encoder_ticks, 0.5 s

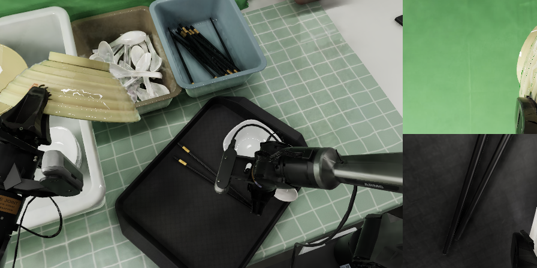R joints 44 86 -37 -16 44 -1, 192 -173 42, 16 -13 -98, 82 -54 21, 18. L joints -19 55 -36 26 -22 64, 313 152 355, 87 -49 6, 6 -2 -100, 4. Camera 7 21 749, 43 -14 -89, -31 -95 0
2545,3027,1624,1865,2554,2041,18,1827,2675,1641,2339,1795,2771,4

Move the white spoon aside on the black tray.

2372,2870,1633,1905,2682,1908,0,1827,2675,1641,2339,1795,2771,0
